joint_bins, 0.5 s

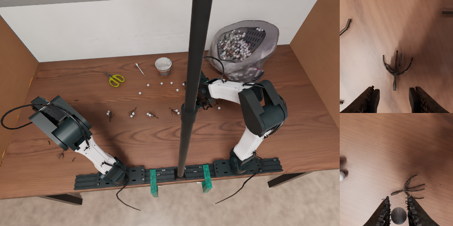R joints 25 94 54 -30 0 1, 315 -109 63, 30 12 -95, 39 -92 0, 13. L joints 46 102 58 -28 -7 -19, 232 532 46, 12 31 -94, 92 -38 -1, 27. Camera -199 43 879, 51 -3 -86, -8 -100 -2

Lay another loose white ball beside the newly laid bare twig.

120 122 102 148 126 123 25 128 128 128 128 128 128 78
